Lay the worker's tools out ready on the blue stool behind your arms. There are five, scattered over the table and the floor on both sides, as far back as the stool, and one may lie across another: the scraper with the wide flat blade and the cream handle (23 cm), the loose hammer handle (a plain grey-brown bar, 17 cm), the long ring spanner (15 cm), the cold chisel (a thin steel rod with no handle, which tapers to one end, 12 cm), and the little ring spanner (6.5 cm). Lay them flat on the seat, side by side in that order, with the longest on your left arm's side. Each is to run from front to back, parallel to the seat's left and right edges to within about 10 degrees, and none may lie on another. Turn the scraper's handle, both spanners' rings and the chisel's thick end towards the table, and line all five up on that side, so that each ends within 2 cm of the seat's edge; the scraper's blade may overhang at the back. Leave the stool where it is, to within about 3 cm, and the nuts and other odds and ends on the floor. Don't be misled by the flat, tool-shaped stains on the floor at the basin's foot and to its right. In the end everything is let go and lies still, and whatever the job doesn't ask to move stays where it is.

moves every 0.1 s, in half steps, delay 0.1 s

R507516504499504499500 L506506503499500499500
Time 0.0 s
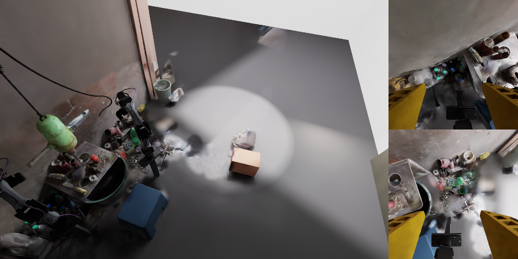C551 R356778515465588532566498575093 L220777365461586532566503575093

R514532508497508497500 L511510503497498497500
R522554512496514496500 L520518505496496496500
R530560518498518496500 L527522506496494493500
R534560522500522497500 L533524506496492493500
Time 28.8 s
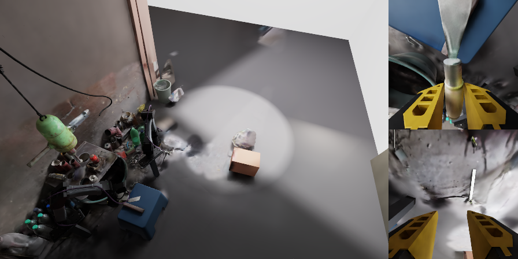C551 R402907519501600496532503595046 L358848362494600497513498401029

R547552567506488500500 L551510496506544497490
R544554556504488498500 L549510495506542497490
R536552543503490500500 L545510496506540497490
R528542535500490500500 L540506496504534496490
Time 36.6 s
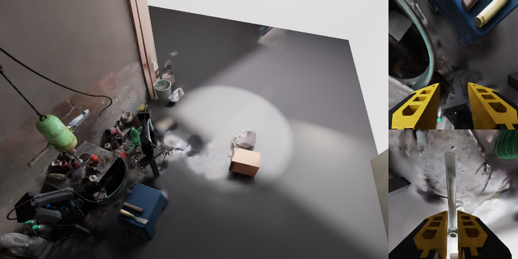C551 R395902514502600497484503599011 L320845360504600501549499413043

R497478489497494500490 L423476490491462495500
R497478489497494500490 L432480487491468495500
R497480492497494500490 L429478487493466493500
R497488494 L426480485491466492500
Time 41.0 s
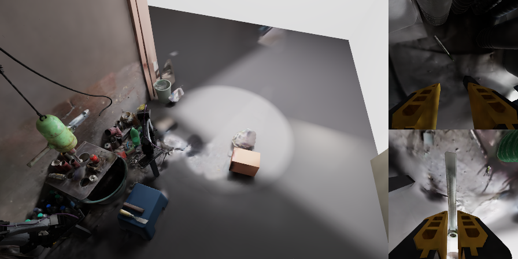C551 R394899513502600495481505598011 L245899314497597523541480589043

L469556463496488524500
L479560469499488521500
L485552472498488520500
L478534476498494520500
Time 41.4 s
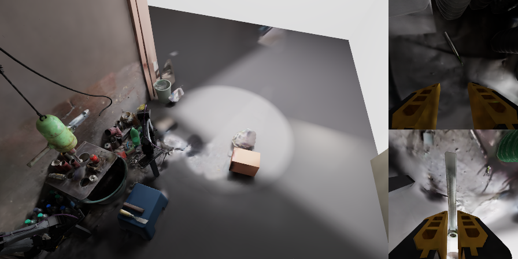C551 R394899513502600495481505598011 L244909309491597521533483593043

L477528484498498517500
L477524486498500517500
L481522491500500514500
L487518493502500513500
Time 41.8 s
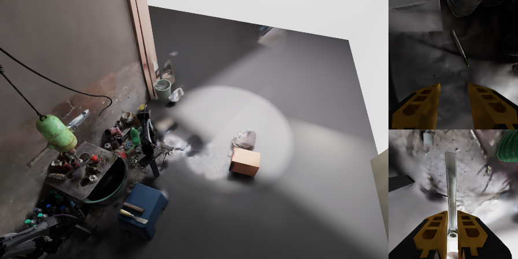C551 R394899513502600495481505598011 L243915307487597519531486594043

L486516492502500513500
L486516495502500513500
L489516497503500511500
L489514497503500511500
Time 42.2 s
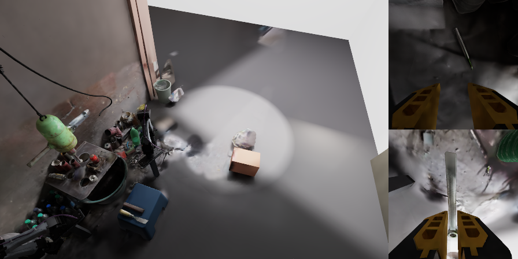C551 R394899513502600495481505598011 L243918306486597518530486595043

L487508499502502510500
L487502499500502511500
L487500499502502510500
L489498500502502510500
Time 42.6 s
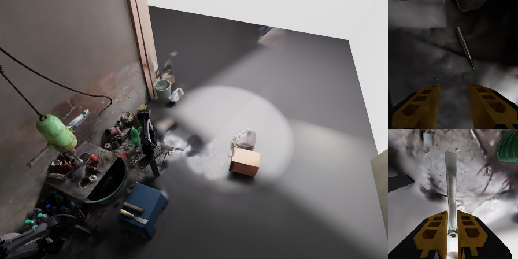C551 R394899513502600495481505598011 L243920305485597518529487595043

L490498502503502508500
L490498502503502508500
L492498503503502508500
L494498503503502506500
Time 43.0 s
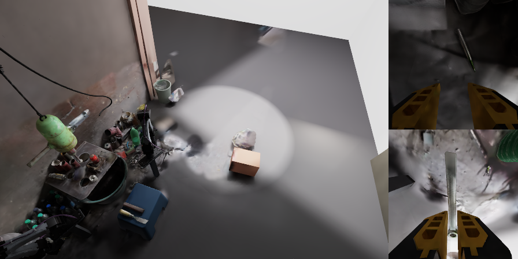C551 R394899513502600495481505598011 L242920305483597518530487595043

hold
hold
hold
hold
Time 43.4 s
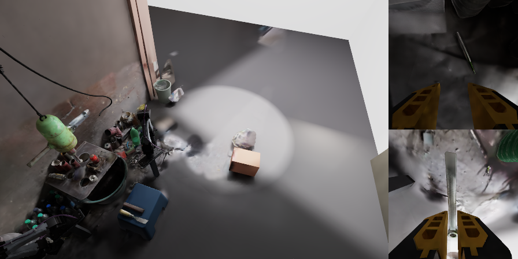C551 R394899513502600495481505598011 L242920305481596519531487594043

hold
R488490489500492500490 L496514504504492501500
R480482478500484500490 L490526510507486504500
R465468464499472499490 L479536505520480508500
R459460453496466499490 L466536495530474512500
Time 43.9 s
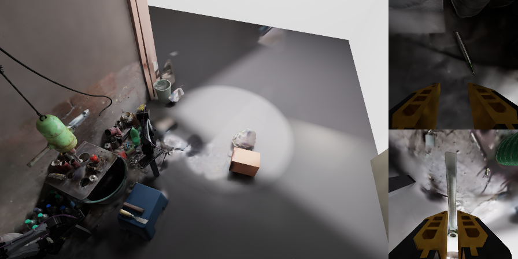C551 R392897511502600496477504597011 L242922307480596522529485594043

R456458444494460497490 L462526505523464514500
R458456437491460497490 L475516537517460508500
R462458427489458497490 L496510571506458500500
R466458423486458495490 L499508571494456497500
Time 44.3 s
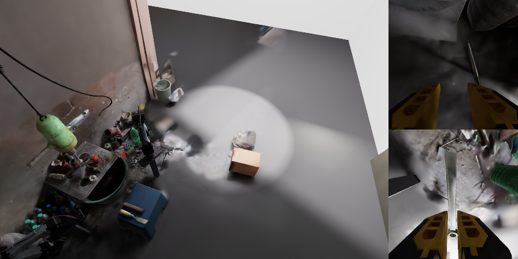C551 R384890506502600499458502591011 L237928307470592525516479597043

R468456420486458492490 L494508552480452498500
R470456419486458492490 L486512526467448499500
R475454416487458490490 L479516505463448501500
R480454414486460489490 L477518492466448504500
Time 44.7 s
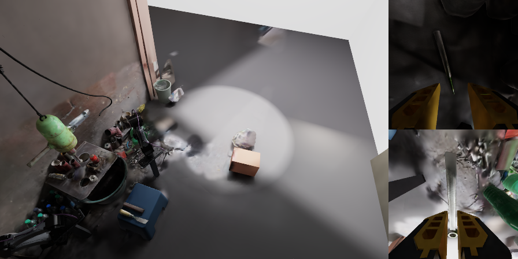C551 R374881496502600500433501575011 L242932324474595517503483599043

R481454413486460486490 L475516477473456508500
R485452414486460486490 L474516469480464509500
R490454415487462485490 L471518467485472510500
R488452420488464486490 L471518472486482509500
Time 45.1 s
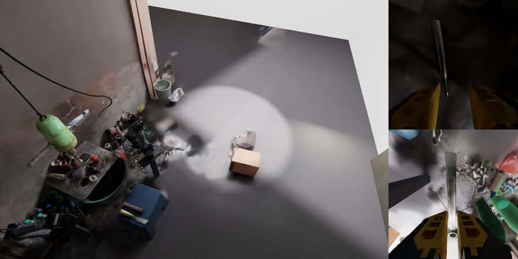C551 R367873484503600499416503554011 L241935324473596506489490599043

R485454423490464485490 L480512478489488506500
R481452427491466486490 L481510479490490504500
R483454425493466487490 L483510481490492504500
R487456424494466489490 L483510481490492504500
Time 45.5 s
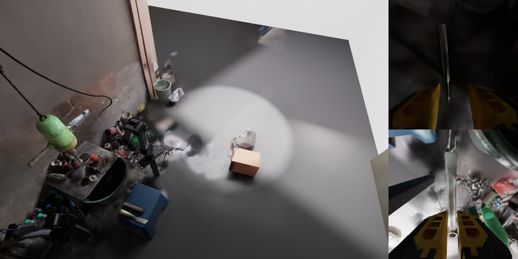C551 R362867473505600500406505532011 L241935324472596506487490599043

R493460421494466489490 L483510481490492504500
R494462420494464489490 L483510481490492504500
R495466418496466490490 L481510482490492504500
R497468417496464490490 L481510482490492504500
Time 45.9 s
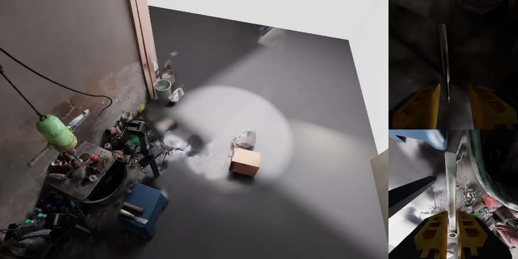C551 R359862463507600501401506512011 L241935324471596506487490599043

R502472414497466492490 L483510481490492504460
R505474414497466492490 L483510481490492504460
R511480413497466492490 L484506485492494503480
R514484413497466492490 L488504486493494502493
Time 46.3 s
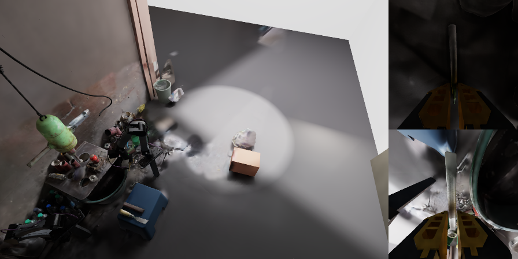C551 R357859449506600503401506487011 L240936323471596504486492599008

R518490415498466493490 L488504486493494502493
R521494415500466492490 L488504486493494502493
R525498416501468490490 L495486487489488497493
R526500417500468492490 L500468486484484493493
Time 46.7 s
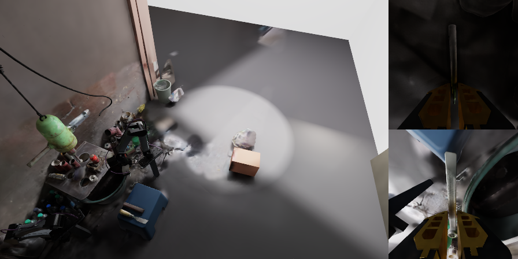C551 R359857433503600504408504462011 L240936323471596504485492599008

R529504417501468493490 L514456488477476484493
R531506419501466493490 L520446488471470475493
R528508416500466494490 L521442484465464473493
R526510415500468497490 L529442481461458468493
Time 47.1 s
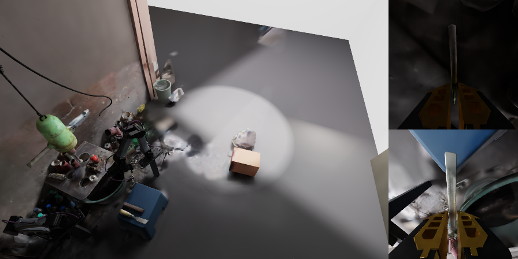C551 R363857422503600505416505445011 L242931324479598496481500598008

R525512419500470497490 L539426476465462470493
R519512422499472499490 L546412475471468472493
R514512433497478500490 L549410472475474477494
R513512435497478500490 L535408475481486485493
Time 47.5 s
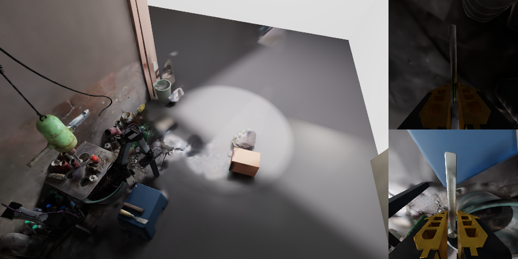C551 R368858411502600505428505431011 L243920325490598484470512595008

R515512435497476500490 L521408478487496493493
R515512435499476499490 L511408483491502497493
R515514432499474501490 L501406484496508502493
R517516430499472501490 L493408487499512501494
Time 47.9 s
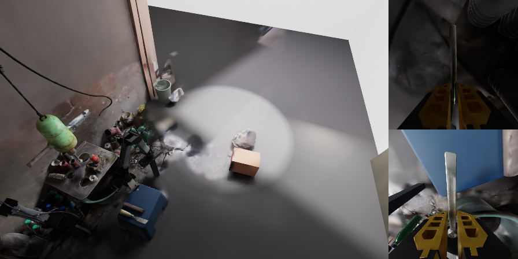C551 R371859403501600504436504423011 L244907324492598482467514593008

R515516435499472501490 L496416490500514500494
R517518433499470501490 L497420497501516496494
R517520430499470501490 L503420500503518491493
R516520437499472501490 L511432500503516489494
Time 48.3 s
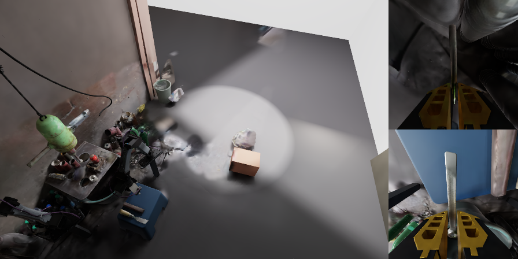C551 R375861392500600503448502414011 L237891324484598486472510596008

R516524437499472501490 L517430502501514487494
R516530437499472501490 L528430505501514484494
R514530442500474503490 L523432505501514484494
R513542449500478503490 L517424508501512490494
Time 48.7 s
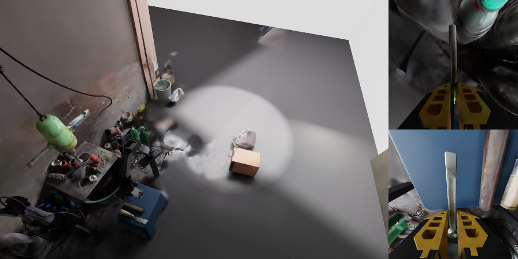C551 R378863384499600502460501408011 L236880325483598489478507597008

R508550457500480503490 L519420512501512493494
R505556463500484503490 L523418511501512496494
R501556470499488501490 L526414514503512497494
R499550475499490501490 L531418513501512499494
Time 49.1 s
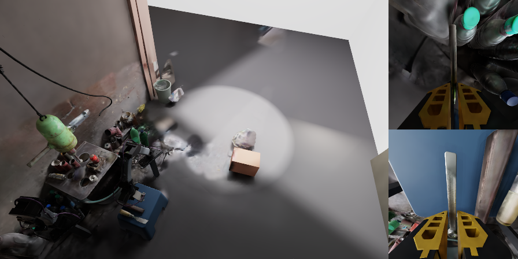C551 R379869381499600502465502406011 L236869327481598491481505598008

R498546476499492501490 L531422513501510499494
R498538482 L528442508500508497494
R500534483 L524452507500506497494
R500528486 L520456505
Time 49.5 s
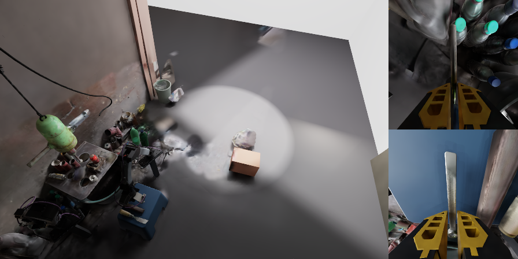C551 R379874380499600501467501406011 L239858329479598494485503599008

R501528487 L512452508500506503494
R501528490 L504454507500504506494
R501528493 L502460507502504507494
R501528493 L502464504500502506494
